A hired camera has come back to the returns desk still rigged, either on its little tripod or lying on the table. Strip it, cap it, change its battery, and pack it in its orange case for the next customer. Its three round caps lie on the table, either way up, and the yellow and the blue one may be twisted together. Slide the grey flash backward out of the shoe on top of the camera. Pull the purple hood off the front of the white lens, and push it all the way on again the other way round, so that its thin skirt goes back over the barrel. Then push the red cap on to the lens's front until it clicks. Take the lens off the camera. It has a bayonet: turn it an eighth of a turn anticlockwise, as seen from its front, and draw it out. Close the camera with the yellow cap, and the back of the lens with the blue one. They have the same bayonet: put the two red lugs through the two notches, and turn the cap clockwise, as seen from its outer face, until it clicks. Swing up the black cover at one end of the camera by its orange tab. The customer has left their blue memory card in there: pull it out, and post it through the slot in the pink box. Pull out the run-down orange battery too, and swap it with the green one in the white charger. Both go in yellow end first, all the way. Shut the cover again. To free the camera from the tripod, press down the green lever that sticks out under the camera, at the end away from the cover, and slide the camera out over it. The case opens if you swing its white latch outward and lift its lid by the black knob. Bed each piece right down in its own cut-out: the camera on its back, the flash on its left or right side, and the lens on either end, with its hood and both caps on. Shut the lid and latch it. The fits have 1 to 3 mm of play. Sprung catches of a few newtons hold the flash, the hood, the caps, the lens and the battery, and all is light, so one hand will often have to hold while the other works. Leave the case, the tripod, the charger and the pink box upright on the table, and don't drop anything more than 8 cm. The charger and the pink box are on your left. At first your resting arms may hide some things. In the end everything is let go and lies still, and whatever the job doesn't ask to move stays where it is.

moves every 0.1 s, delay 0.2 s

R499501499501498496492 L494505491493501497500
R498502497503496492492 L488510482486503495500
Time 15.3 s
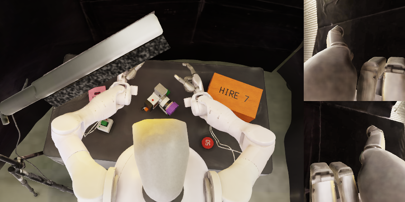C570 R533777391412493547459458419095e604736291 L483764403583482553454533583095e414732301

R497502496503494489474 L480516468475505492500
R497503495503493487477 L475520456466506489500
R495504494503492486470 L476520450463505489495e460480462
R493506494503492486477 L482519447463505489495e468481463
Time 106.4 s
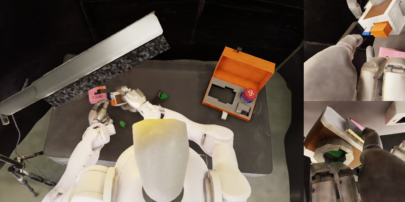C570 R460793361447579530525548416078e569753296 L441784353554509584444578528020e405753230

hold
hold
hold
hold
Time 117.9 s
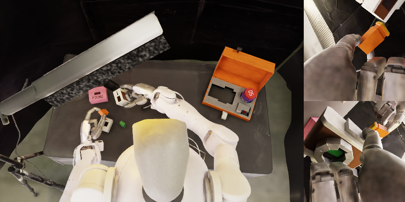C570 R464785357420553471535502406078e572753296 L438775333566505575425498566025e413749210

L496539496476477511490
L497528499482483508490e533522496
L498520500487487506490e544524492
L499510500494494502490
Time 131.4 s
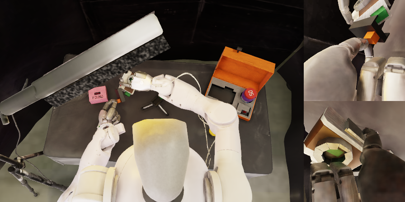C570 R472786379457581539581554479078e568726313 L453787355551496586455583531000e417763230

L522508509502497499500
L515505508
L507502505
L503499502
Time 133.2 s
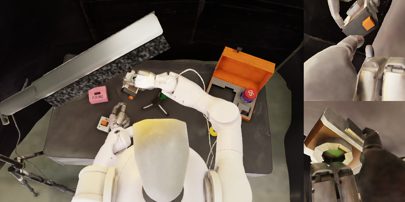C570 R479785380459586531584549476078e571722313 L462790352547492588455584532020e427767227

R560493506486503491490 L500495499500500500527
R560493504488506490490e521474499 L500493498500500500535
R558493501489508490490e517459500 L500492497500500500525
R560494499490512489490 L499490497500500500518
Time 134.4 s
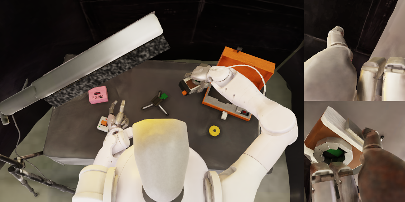C570 R558784377500600499551499414078e607697298 L462784350548492588455583532092e429766223

R560521490501536500490
R557524490501535502490
R554524491502534503490
R538518493502523502490
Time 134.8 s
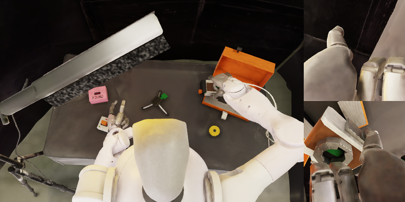C570 R584792373501600500499500400078e618700287 L462784350548492587455583532092e431767222

R525512496501515501490
R511506499500507501490
R503502499 Le506501498
Le505501498
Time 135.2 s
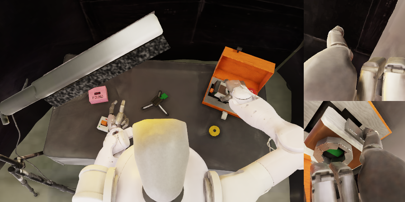C570 R599799371498600503468502405078e621704282 L462784350548492588455583532092e431767222

hold
hold
hold
hold
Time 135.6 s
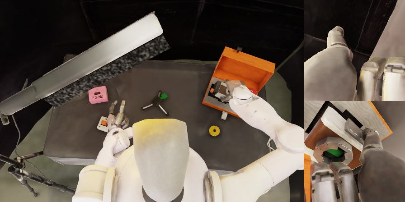C570 R599799371498600503467502405078e621704282 L462784350548492588455583532092e432767222

hold
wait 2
R501503501
R501507501499500499490
R500510500
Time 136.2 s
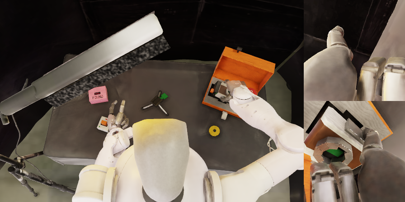C570 R599799371498600503467502406078e621705282 L462784350548492588455583532092e433767222

R500510499
R499506497
R498502496
R500504498
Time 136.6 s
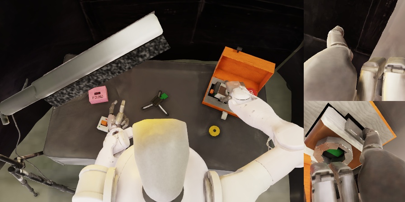C570 R599802371499600502467501405078e620706284 L462784350548492588455583532092e433767222

R501507500
R502505499
R503502498
R500503500497500493490
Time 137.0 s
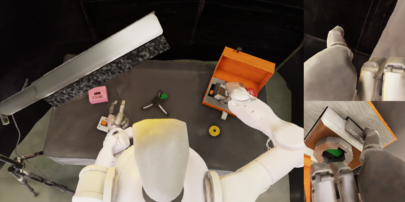C570 R599804370499600502467501405078e619706285 L462784350548492588455583532092e433767222

R496506503495500487490
R497504502497500492490
hold
hold
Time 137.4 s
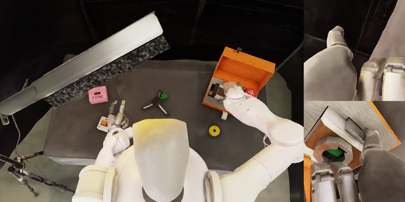C570 R599806371509600498467501405078e617706288 L462784350548492588455583532092e433767222

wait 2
R500504500
R500507500
R499504500500500500519
R499501500500500500519
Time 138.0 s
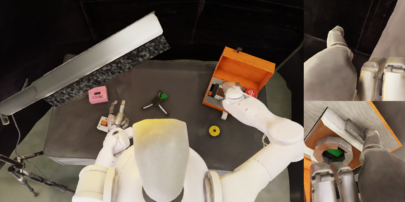C570 R599807371511599497467501406078e617707289 L462784350548492588455583532092e433767222

R499502499500500500511
hold
hold
hold
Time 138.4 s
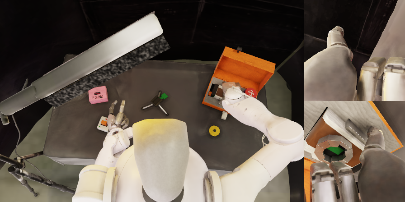C570 R599807371511599498467501406092e616707289 L462784350548492588455583532092e433767222

hold
R499495499
R498488499
R495478494499501500500
R491470487498503499500
R489471478498504498500
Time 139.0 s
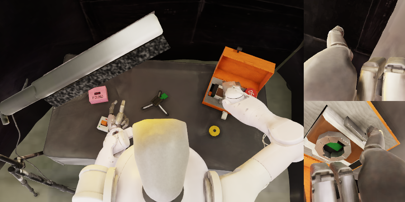C570 R598803370511599497467501406092e617704288 L462784350548492588455583532092e433767222

R486475471498504498500
R486482463498503500488
R489478457500503500488e466423512
R492491448501498505487e487453491
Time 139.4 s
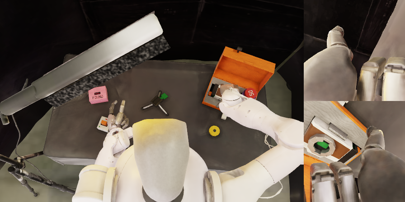C570 R591794359511599493463498407090e618693285 L462784350548492588455583532092e433767222

R491504446503493509493
R492517445505488515500
R494525447507484519500
R496522460505487515500e513513487
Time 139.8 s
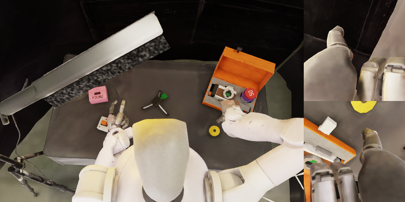C570 R587793337501600497470497405074e615677281 L462784350548492588455583532092e433767222

R497516474504490511500e506511496
R500509488502495505500
R500503497
hold
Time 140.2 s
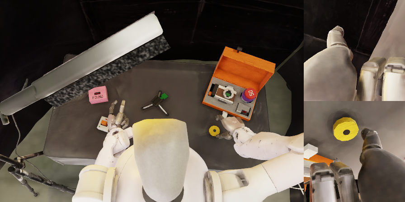C570 R586801322481598502488500401074e622682274 L462784350548492588455583532092e433767222

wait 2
R499504499
R499508499
R499513498
R497518498
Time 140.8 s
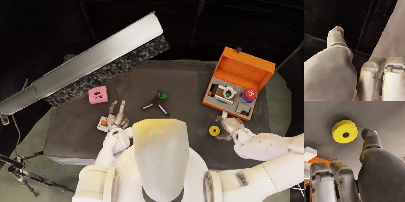C570 R585802322481598502488500401074e622684274 L462784350548492588455583532092e433767222

R497518499
R498517499
R498513499
R499509498
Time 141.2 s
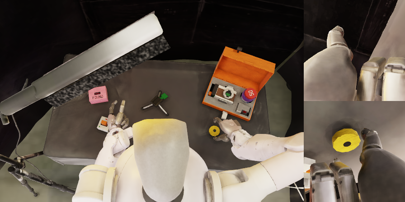C570 R584809321481598503488500401074e623690276 L462784350548492588455583532092e433767222

R500504500500500500468e503506496
R500501500500500500468e503503495
R500500499500500500491
R500500500500500500494
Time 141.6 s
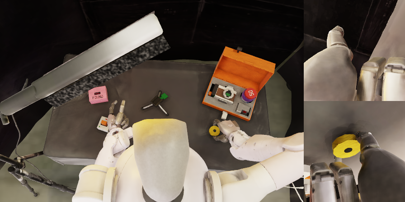C570 R584812321481598503488500401052e624694276 L462784350548492588455583532092e433767222

R500500500500500500494
R500500500500500500494
R500500500500500500504
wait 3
R500496500
R500492500
R501482510499498500500
R503475519499496500500
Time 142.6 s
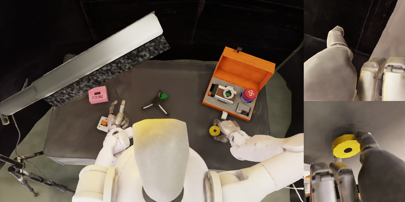C570 R584811321481598503488500401051e624692275 L462784350548492588455583532092e433767222

R508472533500493500500
R513471543499492500500
R518474547500493500500
R522477548500494500500
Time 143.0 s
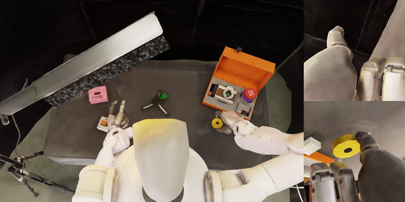C570 R587801332480598499496498400051e623686275 L462784350548492588455583532092e433767222

R525483548500494500500
R526488548500495500500
R524497544500496500500
R522504543501497500500
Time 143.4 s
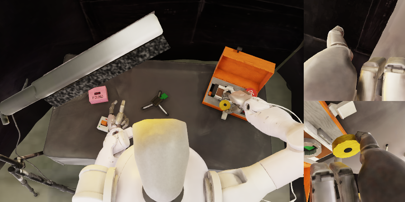C570 R597791354480598498505499400051e619685280 L462784350548492588455583532092e433767222

R514509530
R506510517500499500500
R503506508
R500502502
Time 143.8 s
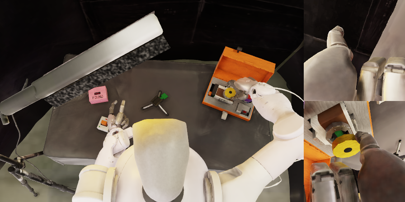C570 R605793369480598498508500400051e615692290 L462784350548492588455583532093e433767222

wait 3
R500501500
R500503500
R500503500
R500503500
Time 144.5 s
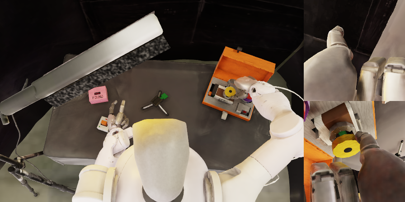C570 R605794371480598498509500400051e614694291 L462784350548492588455583532093e433767222

R500503500
R500503500
R500503501
R500503501
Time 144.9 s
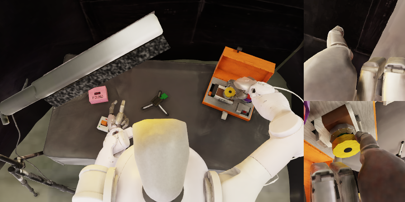C570 R605795371480598498509500400051e613695292 L462784350548492588455583532093e433767222

R500503500
R499503500e503504497
R499503500e504505497
R501504499
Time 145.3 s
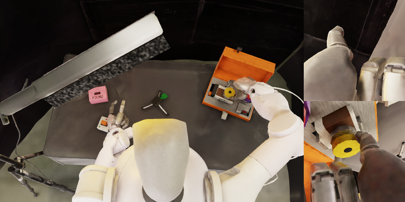C570 R605797371480598498509500400051e613696292 L462784350548492588455583532093e433767222

R501504500
R501504500
R500503500
R500503500
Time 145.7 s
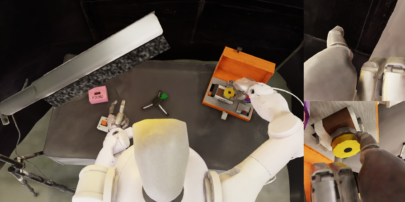C570 R605798371480598498509500400051e614698292 L462784350548492588455583532093e433767222

R500503500
R500503500
R500504500
R500500500
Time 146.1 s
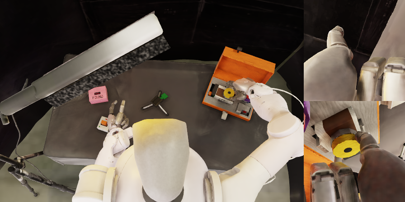C570 R605799371480598498509500400051e614699292 L462784350548492588455583532093e433767222

R500500500
hold
hold
hold
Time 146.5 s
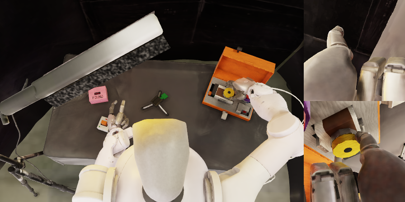C570 R605799371480598498509500400051e614699292 L462784350548492588455583532093e433767222

R500501499500506500500
R500501499500511500500
R500501499500520500500
R500501498500528500500
R500501497499530500500
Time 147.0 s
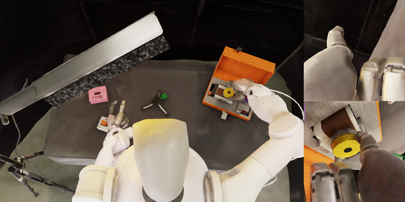C570 R604799371480598501496500400051e614697291 L462784350548492588455583532093e433767222

R499501497499530500500
R499501497499529500500
R499501497499529500500
R499501497499522500500
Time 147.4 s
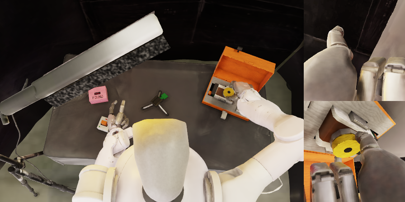C570 R604799371482598510452500412051e616694288 L462784350548492588455583532093e433767222

R499501498500514500500
R500501499500507500500
Re495496505
Re495496505
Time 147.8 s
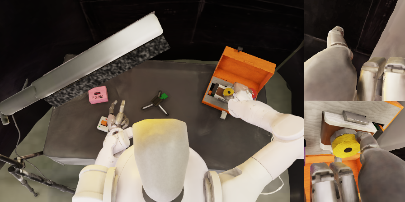C570 R604799370486598514429500430051e615694290 L462784350548492588455583532093e433767222

hold
hold
hold
hold
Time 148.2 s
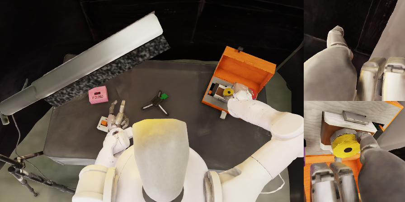C570 R604799370486598514428500430051e614693291 L462784350548492588455583532093e433767222

hold
R501501499500500500524
R501501499500500500524
R500501499500500500513
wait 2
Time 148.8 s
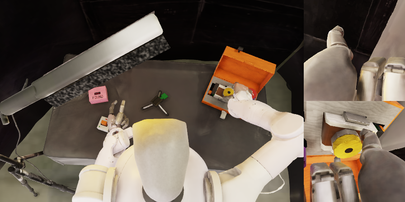C570 R604799370486598514428500430069e614693291 L462784350548492588455583532093e433767222

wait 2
R500493500
R500486500
R499477505501494494500
R499471509502488488500e484470508
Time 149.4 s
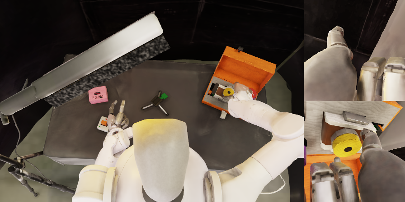C570 R604797370486598514428500430070e614691290 L462784350548492588455583532093e433767222

R497469516503480481500e472465517
R496469522505474475500
R496469525505472473489
R497469526504472473489
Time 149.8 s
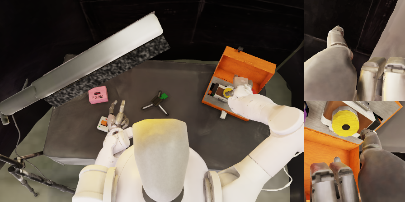C570 R603785375505598517449517416070e606680294 L462784350548492588455583532093e433767222

R498469527503471473488e461479516
R499469528503471472493e459483516
R500470531503471473490
R502473531503471474492
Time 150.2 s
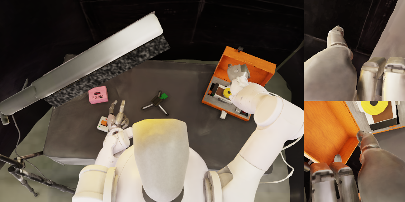C570 R603772386534588532501534406055e593672300 L462784350548492588455583532093e433767222

R504479531502471473495
R506483532501471473500
R511492533501471475500
R515499533501471476500
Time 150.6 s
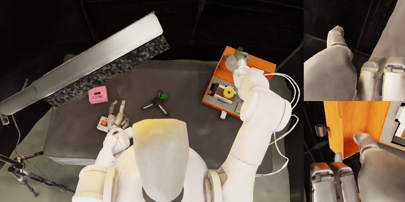C570 R604761401548569555555525420043e582672305 L462784350548492588455583532093e433767222

R513506524500477482500
R510509516500485488500e517529503
R506506507500493494500e515515499
R504501501
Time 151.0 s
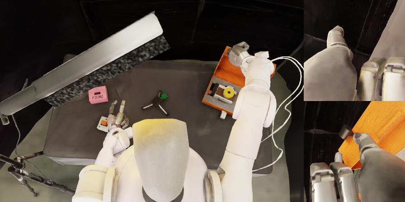C570 R609760413542553574586504448043e581684310 L462784350548492588455583532093e433767222

hold
hold
hold
R500502499e503500499
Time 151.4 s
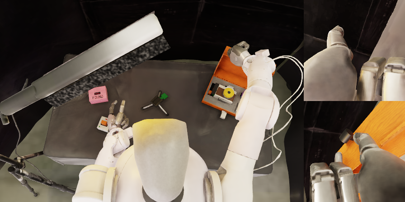C570 R610761414541552575587501451043e585687310 L462784350548492588455583532093e433767222

R499505498499500500500e511501496
R499505498e519502492
R501499500e523502490
R503494502e521502490
R503494503502501500500e513502493
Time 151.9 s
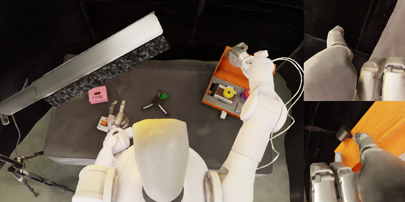C570 R610763414541552575588500452043e590687308 L462784350548492588455583532093e433767222

R502497501e505501497
hold
hold
hold
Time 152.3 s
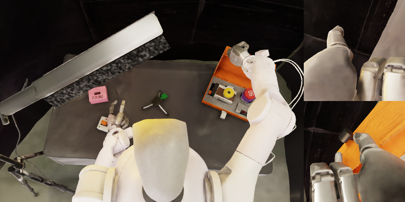C570 R610761414542551575587501451043e595688305 L462784350548492588455583532093e433767222

hold
R502502504
R504504507499499500500
R506509511
R507511514
R505511510
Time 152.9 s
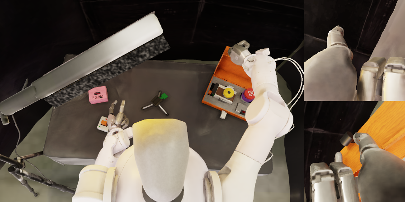C570 R612762417541552575587501451043e594692306 L462784350548492588455583532093e433767222

R503508506
R501504503499500500475
R499502501499500500475
R499500500500500500493
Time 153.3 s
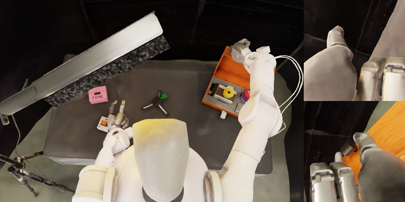C570 R614765421541552575587501451034e593702309 L462784350548492588455583532093e433767222

hold
hold
hold
R497497495498500501507
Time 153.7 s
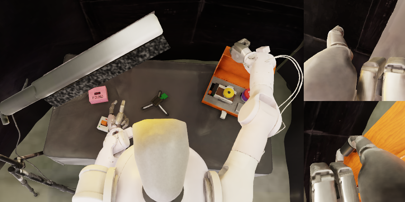C570 R614765421541552575587500451023e593702309 L462784350548492588455583532093e433767222

R495494490497500502500
R491489481495500503500
R487485472492500504500
R484486466491500504500
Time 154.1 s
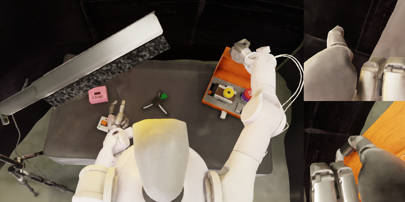C570 R612763418540556573587500451022e594696307 L462784350548492588455583532093e433767222

R482488463490500504500e516463476
R482493461491500505500e516470475
R482497460492500505500
R482501460492500504500
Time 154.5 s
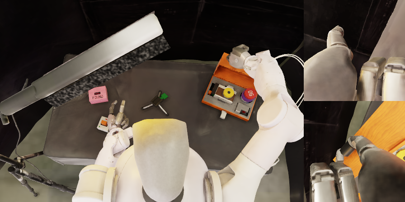C570 R605759402536568564587499451022e600679299 L462784350548492588455583532093e433767222

R482505461492500504500
R482509462493500503500
R483513463494500503500
R483517464494500503500
